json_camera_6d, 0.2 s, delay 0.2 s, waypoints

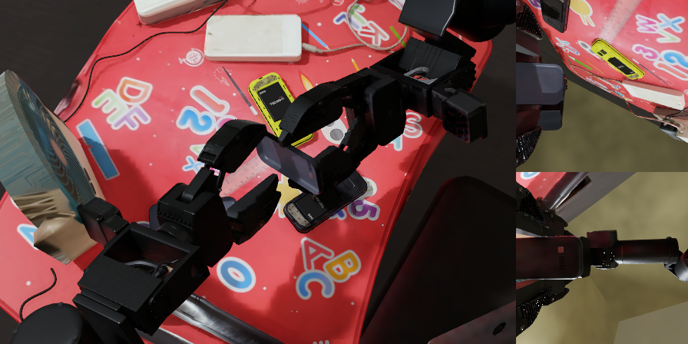R 37 -12 923, -77 50 -40, -20 -78 -59, 50. L 13 -20 942, 59 -57 56, -20 -78 -59, 62. Camera 985, 0 -39 -92
{"right": {"position": [0.037, -0.012, 0.923], "rotation": [0.606, 0.374, -0.702, -0.201, -0.782, -0.590], "gripper": 0.050}, "left": {"position": [0.013, -0.020, 0.942], "rotation": [-0.780, -0.240, 0.578, -0.197, -0.782, -0.591], "gripper": 0.062}}

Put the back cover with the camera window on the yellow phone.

{"right": {"position": [0.038, -0.012, 0.924], "rotation": [0.606, 0.384, -0.697, -0.191, -0.780, -0.596], "gripper": 0.039}, "left": {"position": [-0.003, -0.005, 0.926], "rotation": [-0.780, -0.239, 0.578, -0.197, -0.783, -0.590], "gripper": 0.062}}
